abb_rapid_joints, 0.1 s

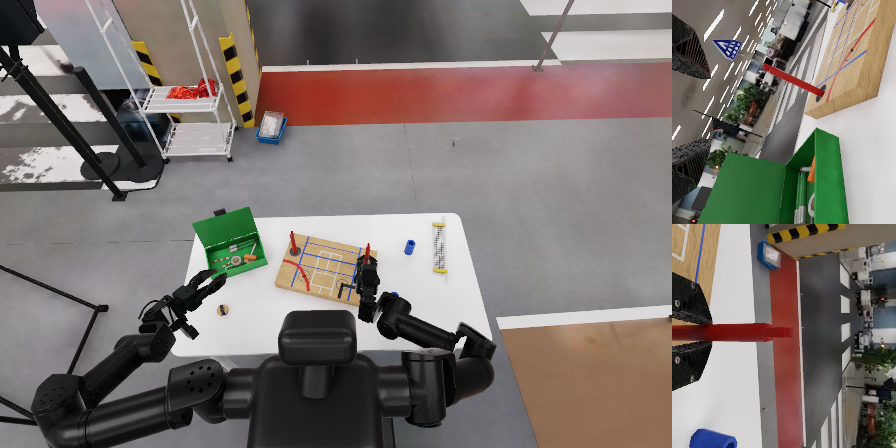R joints -25 -47 62 -117 -58 2 -65, 512 -164 132, 93 -9 -37, -9 -100 0, 16. L joints -82 106 -119 -116 -89 16 25, 423 355 226, 80 -55 -25, 43 81 -41, 57. Camera -108 -42 1327, 55 -1 -84, -2 -100 -1
T_ROB_R: MoveAbsJ [-25.3,-46.5,62.2,-116.8,-58.1,1.8,-65.0], vmax, fine, tool0;
T_ROB_R: g_MoveTo 16.0;
T_ROB_L: MoveAbsJ [-82.2,106.2,-119.1,-115.6,-89.0,15.8,24.7], vmax, fine, tool0;
T_ROB_L: g_MoveTo 57.1;

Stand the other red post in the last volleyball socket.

T_ROB_R: MoveAbsJ [-25.2,-46.4,62.5,-116.6,-58.0,1.6,-64.9], vmax, fine, tool0;
T_ROB_R: g_MoveTo 0.0;
T_ROB_L: g_MoveTo 57.6;
